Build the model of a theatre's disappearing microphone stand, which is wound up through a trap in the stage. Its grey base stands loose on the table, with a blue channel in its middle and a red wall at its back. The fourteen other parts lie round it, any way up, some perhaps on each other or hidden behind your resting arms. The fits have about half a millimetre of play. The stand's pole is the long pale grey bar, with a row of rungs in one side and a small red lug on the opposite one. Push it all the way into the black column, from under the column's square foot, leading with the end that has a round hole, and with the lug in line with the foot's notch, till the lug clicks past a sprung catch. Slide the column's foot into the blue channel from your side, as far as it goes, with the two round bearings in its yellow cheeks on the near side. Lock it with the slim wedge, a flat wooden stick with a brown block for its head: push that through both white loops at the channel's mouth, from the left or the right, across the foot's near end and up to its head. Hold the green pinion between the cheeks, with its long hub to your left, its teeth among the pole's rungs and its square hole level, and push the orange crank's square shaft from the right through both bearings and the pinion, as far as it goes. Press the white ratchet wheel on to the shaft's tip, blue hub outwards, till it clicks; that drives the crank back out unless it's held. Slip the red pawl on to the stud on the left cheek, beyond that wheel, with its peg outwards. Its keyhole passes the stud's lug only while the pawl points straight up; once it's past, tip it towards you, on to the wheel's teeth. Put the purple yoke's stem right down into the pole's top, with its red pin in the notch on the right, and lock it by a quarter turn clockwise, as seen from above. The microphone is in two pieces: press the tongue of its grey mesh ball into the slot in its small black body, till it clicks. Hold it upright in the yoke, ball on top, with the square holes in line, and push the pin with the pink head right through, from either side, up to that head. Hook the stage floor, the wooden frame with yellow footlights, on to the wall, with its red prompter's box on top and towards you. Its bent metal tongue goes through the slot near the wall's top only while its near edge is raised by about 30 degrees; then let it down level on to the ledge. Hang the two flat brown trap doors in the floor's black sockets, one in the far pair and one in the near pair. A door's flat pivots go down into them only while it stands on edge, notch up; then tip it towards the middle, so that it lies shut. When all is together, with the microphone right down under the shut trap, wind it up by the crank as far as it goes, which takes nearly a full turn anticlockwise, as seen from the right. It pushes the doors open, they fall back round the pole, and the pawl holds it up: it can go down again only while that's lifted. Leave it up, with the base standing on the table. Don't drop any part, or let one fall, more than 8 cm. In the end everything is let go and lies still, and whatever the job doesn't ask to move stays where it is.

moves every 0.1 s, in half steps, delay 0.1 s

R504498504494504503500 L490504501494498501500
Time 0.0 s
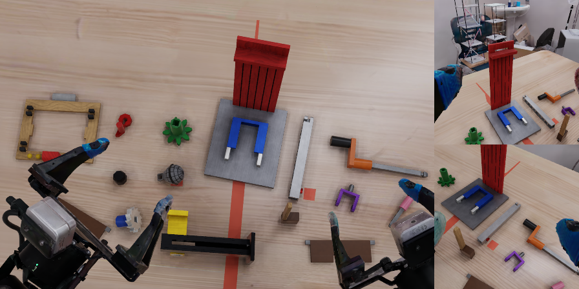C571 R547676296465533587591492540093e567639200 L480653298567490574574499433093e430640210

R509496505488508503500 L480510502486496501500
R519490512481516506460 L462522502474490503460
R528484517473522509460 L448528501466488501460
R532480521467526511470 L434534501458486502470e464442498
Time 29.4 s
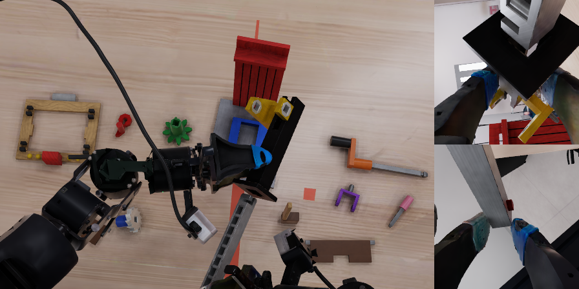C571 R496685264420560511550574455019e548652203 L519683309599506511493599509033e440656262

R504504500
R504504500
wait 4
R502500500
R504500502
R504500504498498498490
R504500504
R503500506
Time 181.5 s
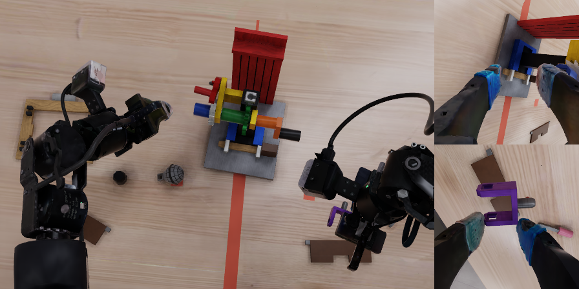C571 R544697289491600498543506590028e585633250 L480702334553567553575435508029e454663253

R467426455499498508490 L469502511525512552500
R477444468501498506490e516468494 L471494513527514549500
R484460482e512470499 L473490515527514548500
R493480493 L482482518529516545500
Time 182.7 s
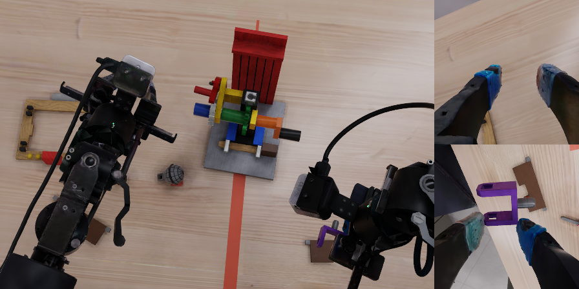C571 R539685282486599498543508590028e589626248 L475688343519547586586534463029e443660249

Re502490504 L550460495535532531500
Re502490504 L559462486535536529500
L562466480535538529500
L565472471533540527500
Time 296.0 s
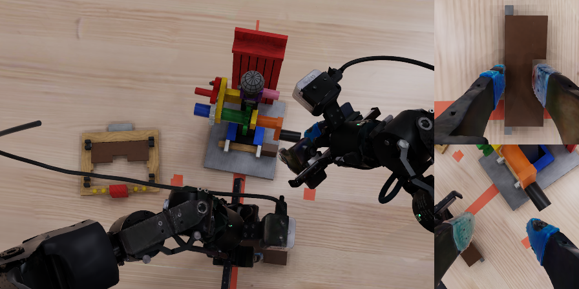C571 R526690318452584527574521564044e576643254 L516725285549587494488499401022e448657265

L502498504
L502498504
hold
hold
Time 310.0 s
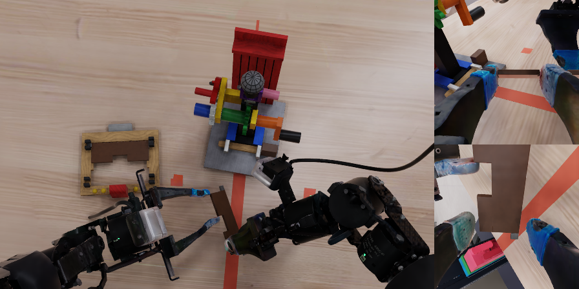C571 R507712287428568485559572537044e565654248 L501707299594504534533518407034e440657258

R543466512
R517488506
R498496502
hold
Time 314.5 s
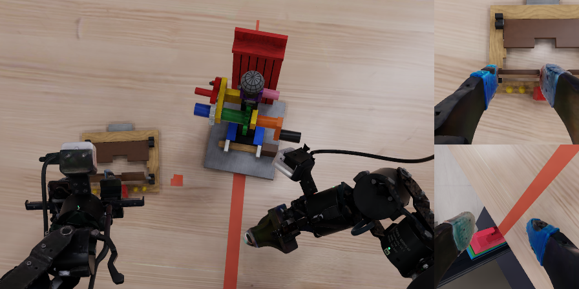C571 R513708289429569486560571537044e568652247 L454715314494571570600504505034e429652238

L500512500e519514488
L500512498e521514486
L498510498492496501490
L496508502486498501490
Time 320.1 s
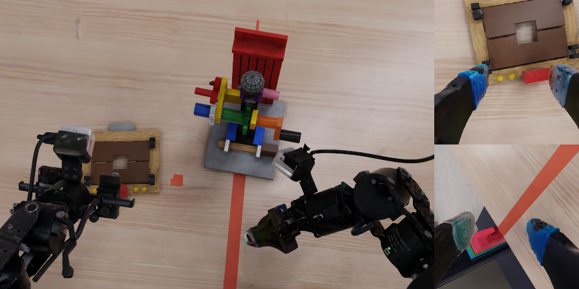C571 R513708289429569486560571537044e568652247 L457713311519576562597493479050e425649237

L498524458545518489500
L500524458543518490500
L502526456543518488500
L504526459539516488500
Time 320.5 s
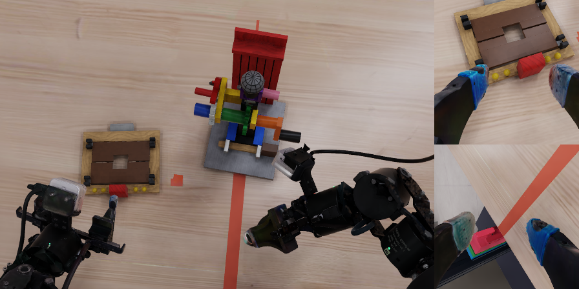C571 R513708289429569486560571537044e568652247 L456714306532551580594496465050e426649230

L502528462535514490500
L504516478527512493500
L500516484518508496500
L504506496510504497500
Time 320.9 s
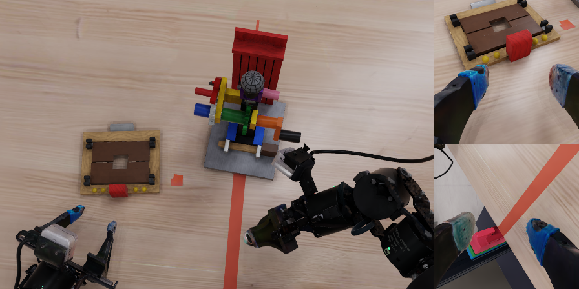C571 R513708289429569486560571537044e568652247 L456718299542527586590501456050e432653231

L504506498
L506500499
L506500499
L506500499
L506500499
L506500499
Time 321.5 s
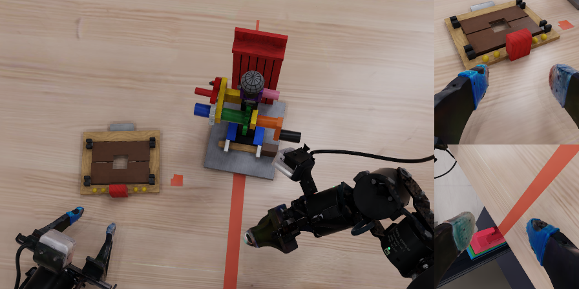C571 R513708289429569486560571537044e568652247 L456719299542527586590501456050e433655232

L504500500
hold
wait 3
L510506519500500500494
L517508532500502500494
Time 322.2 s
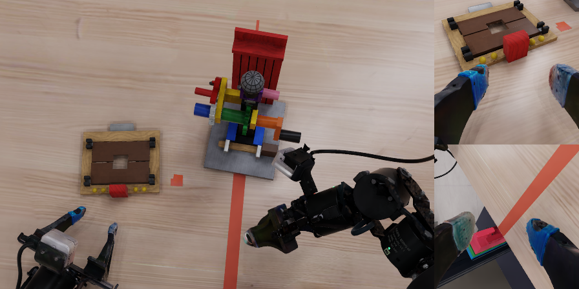C571 R513708289429569486560571537044e568652247 L457719300543527586589500455048e434655234

L520506538
L513508529
L510508521
L508508517
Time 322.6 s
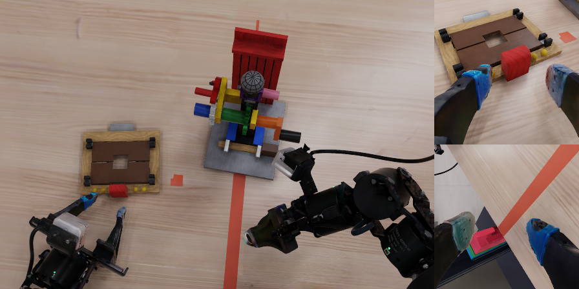C571 R513708289429569486560571537044e568652247 L460720305544526586589500455045e436657237

L506508516
L505506514
L505506514
L505506512
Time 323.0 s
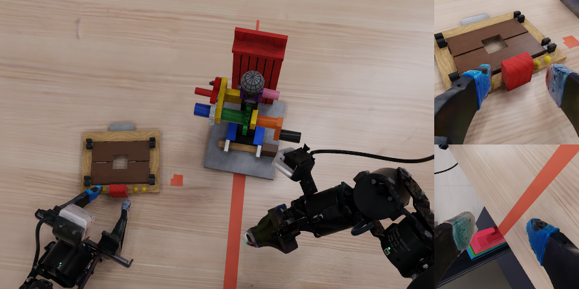C571 R513708289429569486560571537044e568652247 L462721309544526586589500455045e438659240

L505506512
L503504506500500500460
L500504502500500500460
L500504500500500502470
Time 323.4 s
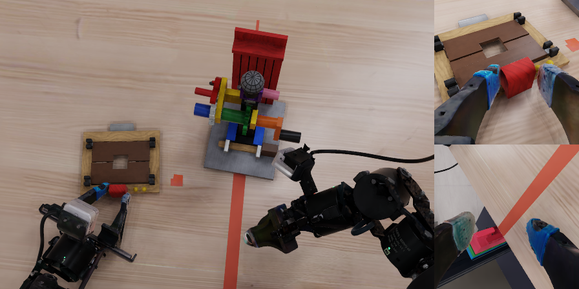C571 R513708289429569486560571537044e568652247 L463722310544526586589500454029e439659242

L500502500498500502472
L500502500498500500472
L498502500500498500472
hold
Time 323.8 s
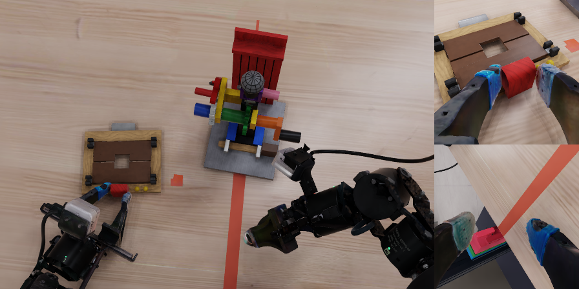C571 R513708289429569486560571537044e568652247 L463721310544526586589500454029e440659242

hold
hold
hold
R505490506506508501500 L498490500
R511482511510514503500 L500480500
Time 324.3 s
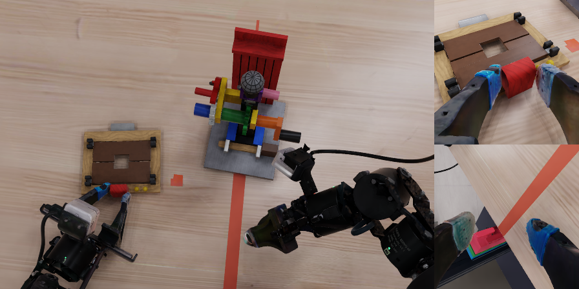C571 R513706290428568488560570538044e570652245 L463721310544526586589500455029e438658240

R526466517517530504500 L504448500500502500490
R535452525523542508500e525492425 L506422503
R541442528527548509500e517492414 L519394506500504498490
R543440530527552511500 L529384507496504498490
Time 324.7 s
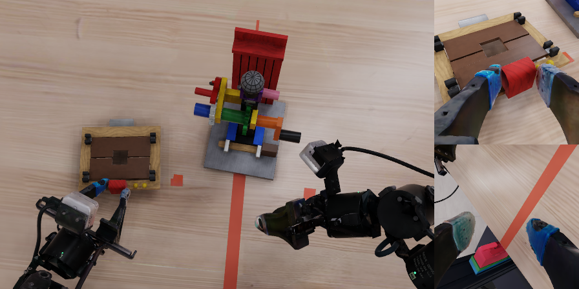C571 R519697295425564518566569531044e574650235 L464711310543531585589500454029e431653234

R545440532529550509500 L539374508496506496490
R545440530529550509500 L545374509494508497490
R543438530529550509500e479496428 L551374509492508499490
R545440528527550509500e463506431 L553374511492508499490
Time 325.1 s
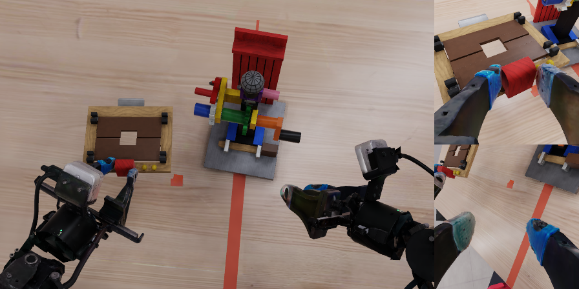C571 R529685303435551556571568521044e573648221 L472688312546538580588496452029e422644231

R543436532529554511500 L557376510492510497490e484482516
R545436532529554511500 L560378512490510499490e493498531
R543438528527548511500 L566380517490510499490
R543442528525546510500 L574378521492512497490
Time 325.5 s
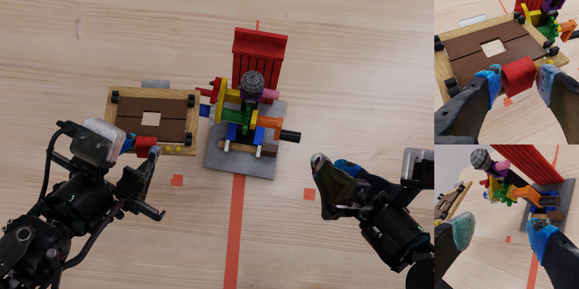C571 R538671309458532585570571508044e565649211 L482668313549549572585489449029e420642238

R532458521519536506500e454516485 L587396521486512497490
R519472512513524505500e463512490 L599408524482514498490
R511488505506512501500 L605440525481516496490
R506496499 L606468529482516498490
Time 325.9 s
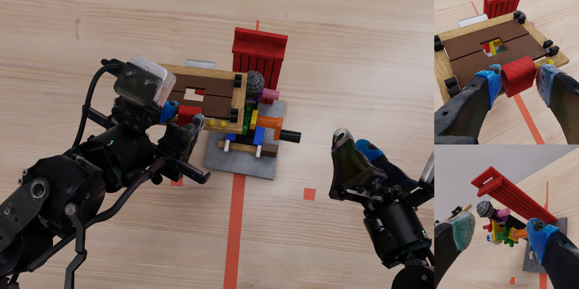C571 R542665313473521594569573503044e559652209 L499654316555560559581480445029e429648258

R504500498 L580500532486510499490
L554514535492506499490
L525514530
L512504523
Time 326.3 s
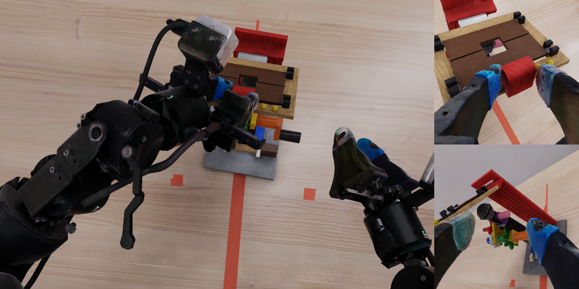C571 R542665312474521594569573503044e559652209 L511657322557566549578475443029e439650271

L506494516
L503494510
L501492508
L501492508
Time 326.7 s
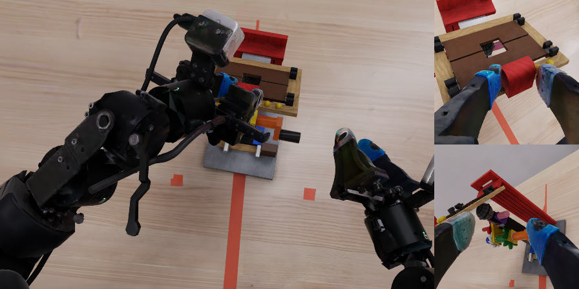C571 R543665312474521594569572503044e559652209 L511657322557566548578475442029e441650272

L501492508
L501492508
L501492508
L501494506
L500496504
hold
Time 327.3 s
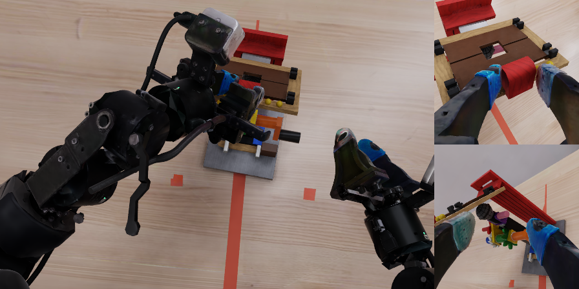C571 R543665312474521594569572503044e559652209 L512656323558565549577475442028e441650272

hold
L498498496
L497496490
L499494488508498497490
L501494486513498493490
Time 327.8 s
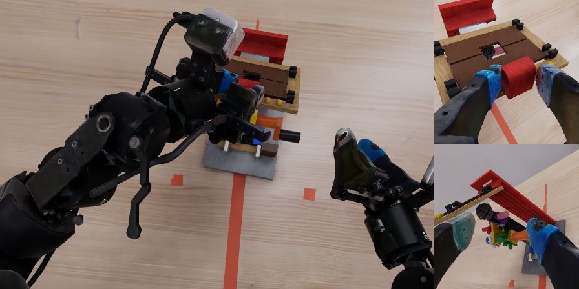C571 R543665312474521594569572503044e559652209 L511654323558561554578478442028e440650271

L501504488505500493490
L502512496
L502512504
L504510502494502501490
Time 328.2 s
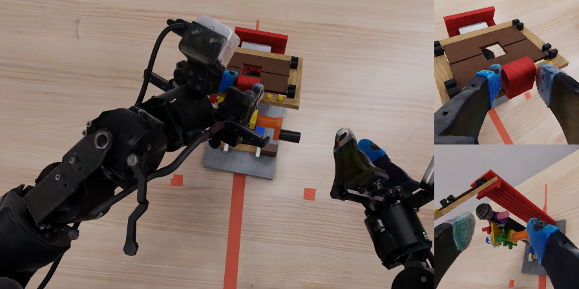C571 R543665312474521594569572503044e559652209 L511655324558557557579478442028e439651269

L504506496
L505506491
L503508490496504500490
L503508490496504500490
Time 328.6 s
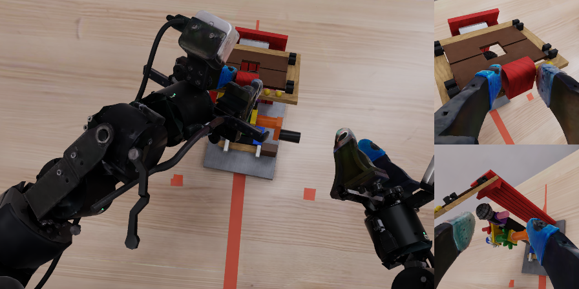C571 R543665312474521594569572503044e559652209 L511654325558557558578478442028e440651270

L503508490494502501490
L503506492
L501504494
L502504496
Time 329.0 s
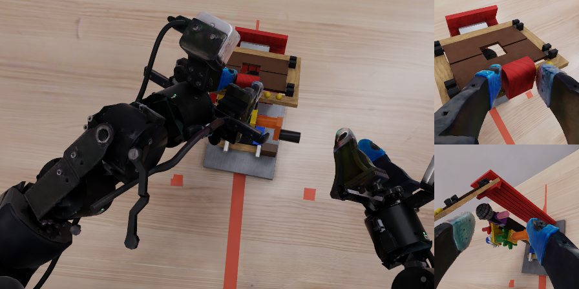C571 R543665312474521594569572503044e559652209 L511655324559558556578478442028e440651270

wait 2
L502504502
L505508506500502498490
L505512510
L503508508
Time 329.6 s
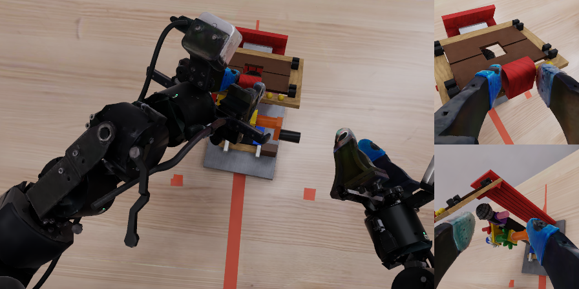C571 R543665312474521594569572503044e559652209 L512656325560558556577477441028e440651270

L502502504
hold
hold
hold
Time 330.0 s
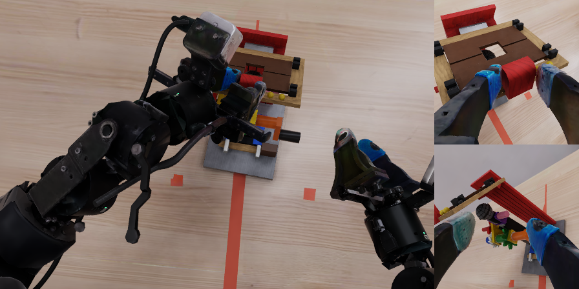C571 R543665312474521594569572503044e559652209 L512657325560558555577476441028e440652269

hold
L501500506
L501500510
L501502512502500498490
L499502512
L499502508
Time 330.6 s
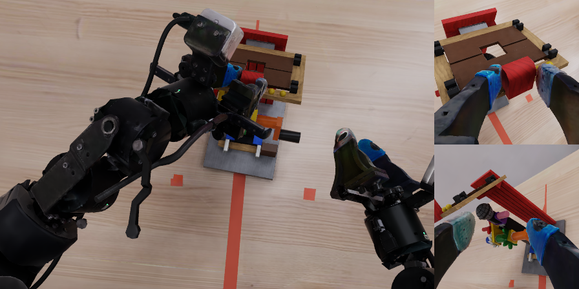C571 R543665312474521594569572503044e559652209 L513657327560557556577477441028e441652270

hold
hold
hold
L500500504
L501500506
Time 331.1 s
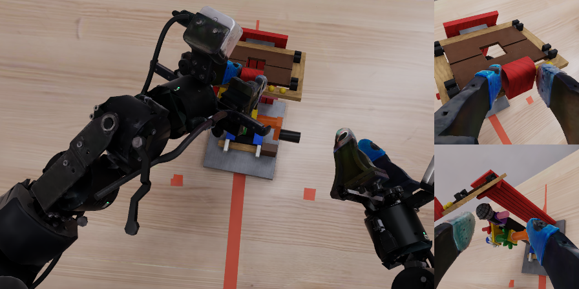C571 R543665312474521594569572503044e559652209 L513657327561556556577476441029e441652270

L501500508
L501500508
L501500506
hold
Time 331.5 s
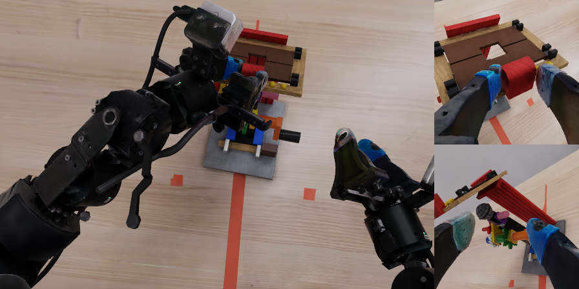C571 R543665312474521594569572503044e559652209 L513657329561556556577476441029e442652270

hold
hold
L500504496506500499490
L499508492514500497490
L499510492518500496490
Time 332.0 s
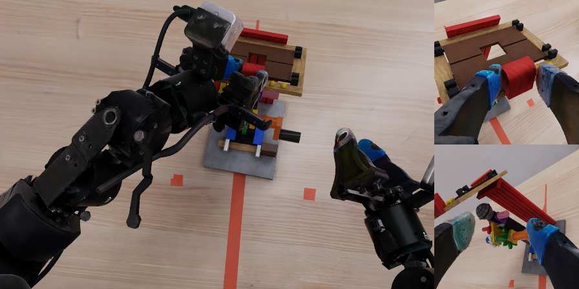C571 R543665312474521594569572503044e559652209 L513657328561554558577477440029e441652269

L499510490516500498490
L497514490514500499490
L497512492516502496490
L497512492516502496490
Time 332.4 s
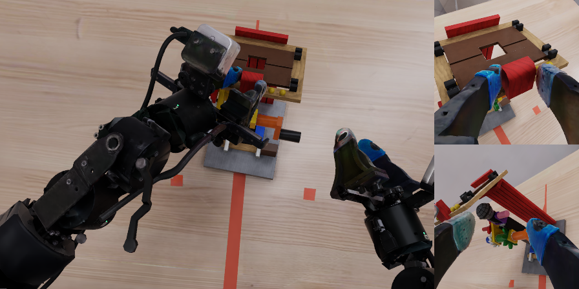C571 R543665312474521594569572503044e559652209 L513660327562546563576482438029e439654264

L499512490516500498490
L499514490516500498490
L497514492516500496490
L497514492514500497490
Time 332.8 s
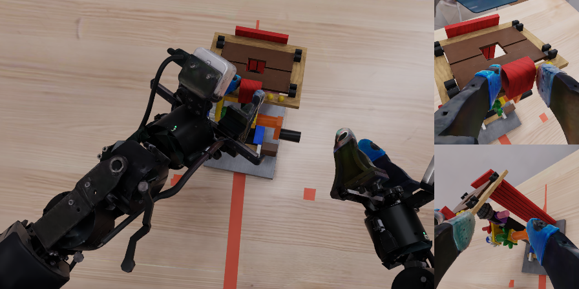C571 R543665312474521594569572503044e559652209 L512662325563538568576487436029e437655258

L499514492514500499490
L499514492514500499490
L499514494516502498490
L497516494514502499490
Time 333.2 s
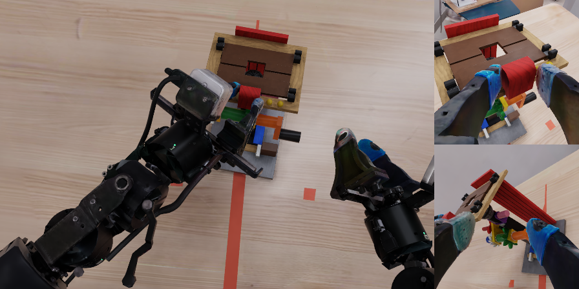C571 R543665312474521594569572503044e559652209 L512665324564529571576492435029e436656254

L497516494514500499490
L499510494508500499490
L500510496508500499490
L500512496512500499490
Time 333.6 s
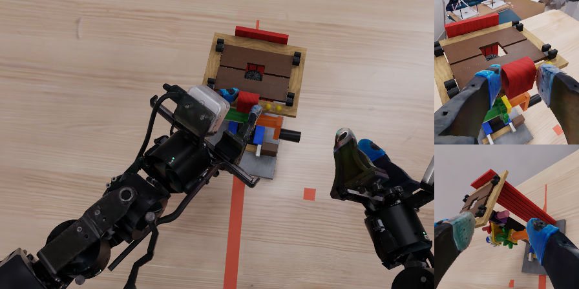C571 R543665312474521594569572503044e559652209 L512667324564523573576496435029e436656252

L498514496516500498490
L500510496510500499490
L500504498
hold
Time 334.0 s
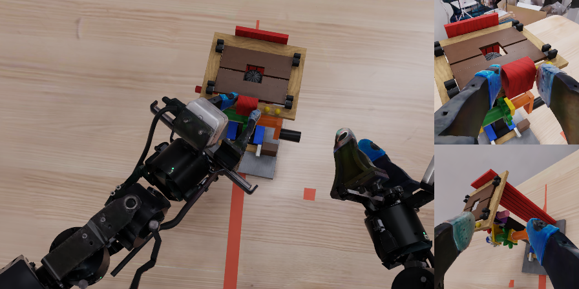C571 R543665312474521594569572503044e559652209 L512669324565518574575500434029e436656251

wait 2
L500500500502500500514
L500498500500500500514
L500498500500500500511
hold
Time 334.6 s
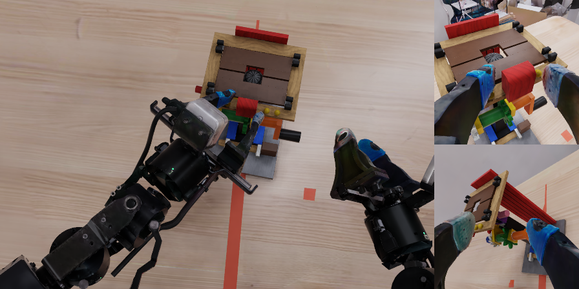C571 R543665312474521594569572503044e559652209 L512669324565517574575500434041e436656251

hold
hold
R498506502503498494500 L493498493
R498510502507494487500 L486496485
R496522504511490473487 L477506468496500502500
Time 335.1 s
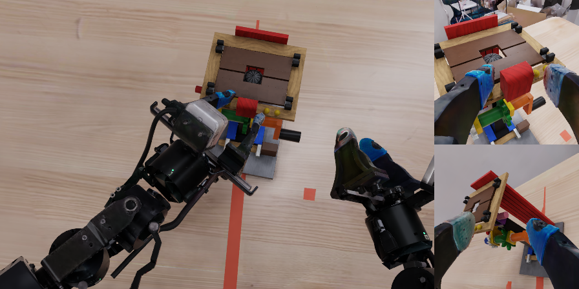C571 R543665312474520595572569505044e559652209 L511668322565517574575500434041e434656249

R491530509518486460487 L471514455494498505500
R489536511520482456493 L481544452491498507500
R489540511519480454500 L492570457487498509500
R491540511521480454500 L503602472483496514460
